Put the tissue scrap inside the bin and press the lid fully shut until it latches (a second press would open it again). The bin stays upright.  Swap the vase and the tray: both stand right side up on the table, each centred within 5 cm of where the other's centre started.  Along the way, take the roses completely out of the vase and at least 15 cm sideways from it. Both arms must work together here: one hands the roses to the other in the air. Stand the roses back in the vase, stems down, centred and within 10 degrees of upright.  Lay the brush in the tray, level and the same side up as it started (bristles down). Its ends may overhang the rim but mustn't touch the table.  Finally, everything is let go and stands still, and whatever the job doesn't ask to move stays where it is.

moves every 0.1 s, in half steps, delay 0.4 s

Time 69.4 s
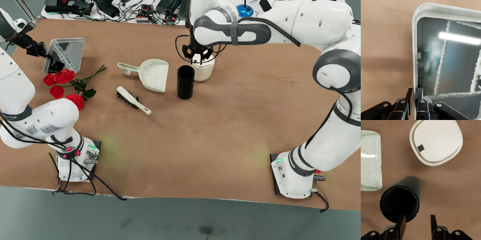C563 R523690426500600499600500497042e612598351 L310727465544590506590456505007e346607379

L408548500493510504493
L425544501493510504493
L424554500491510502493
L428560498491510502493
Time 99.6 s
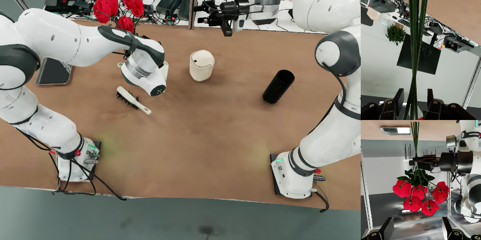C563 R517644454402500480520498402076e625601364 L450672451464508593412530463037e397587343

L604490507496530525490
L614488509495528524490
L596498510494522520490
L599506513494520517490
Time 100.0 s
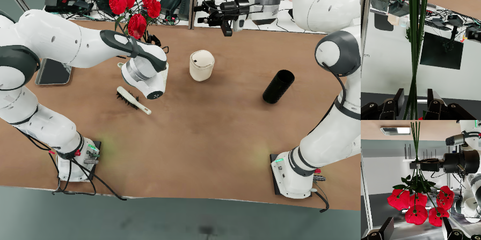C563 R517644454402500480520498402076e625601364 L462668452479502598404517479036e397587342

L597514517494518517490
L598520518492518515490
L593526518491514514490
L581530518490512512490
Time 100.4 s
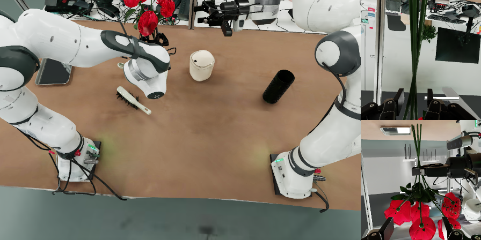C563 R517644454402500480520498402076e625601364 L472662452489498599401510489036e397587343

L573530517491510511490
L566530516491510511490
L560530515491510511490
L556530514493510510490
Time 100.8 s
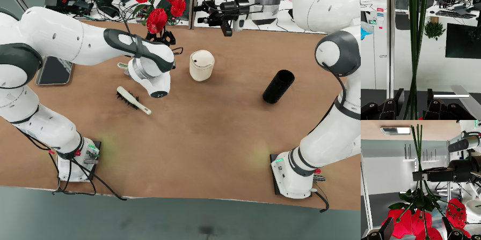C563 R517644454402500480520498402076e625601364 L481659453495497600400506495036e399588345

L555532512493508510490
L555532512491508508490
L555532512491508508490
L548532513491508508490
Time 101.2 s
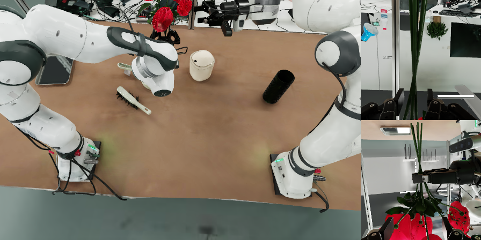C563 R517644454402500480520498402076e625601364 L486658454497497600400504497036e400589347

L541534512491506508490
L535536511491506508490
L534536510491506508490
L534536510491506508490
